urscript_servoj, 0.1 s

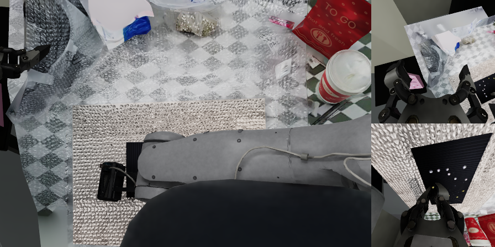R joints -8 -93 -27 -86 -12 8 65, 248 76 37, -2 1 -100, 100 -1 -2, 5. L joints 83 -84 -118 -117 61 -34 -69, 458 355 235, 80 -20 -57, -26 -97 -2, 121. Camera 169 37 1024, 20 2 -98, 10 -100 0
servoj([-0.1344, -1.6308, -0.4770, -1.5024, -0.2122, 0.1342, 1.1409]) # right
rq_move(245) # right
servoj([1.4515, -1.4594, -2.0524, -2.0475, 1.0634, -0.5940, -1.1996]) # left
rq_move(0) # left

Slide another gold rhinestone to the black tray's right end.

servoj([-0.1290, -1.6295, -0.4723, -1.5118, -0.2049, 0.1376, 1.1498]) # right
rq_move(247) # right
